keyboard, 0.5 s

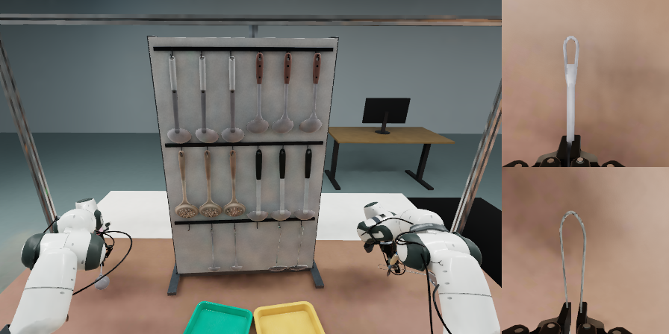R 711 974 1052, 40 88 -26, 55 -1 83, 11. L -742 986 1102, 5 100 -7, 90 -2 44, 6. Camera 1057, 0 38 92, 100 0 0

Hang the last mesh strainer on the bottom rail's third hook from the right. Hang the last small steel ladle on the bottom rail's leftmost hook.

R> d1 r3 x10 L> a1 r2 x6
